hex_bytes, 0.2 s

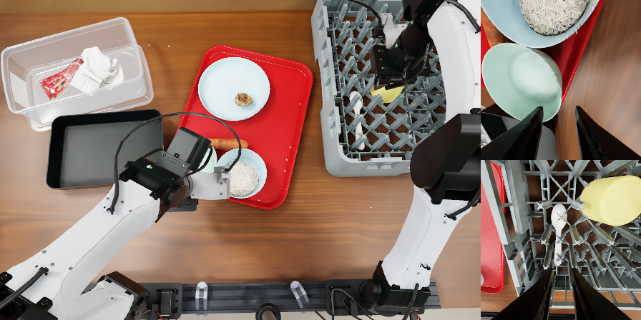R 307 629 371, 0 100 -2, 100 0 1, 22. L -117 708 169, 0 97 25, 3 25 -97, 37. Camera 789, 0 95 30, 100 0 0

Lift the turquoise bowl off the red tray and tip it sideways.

800800800800800800C288158068AE8008008009D1
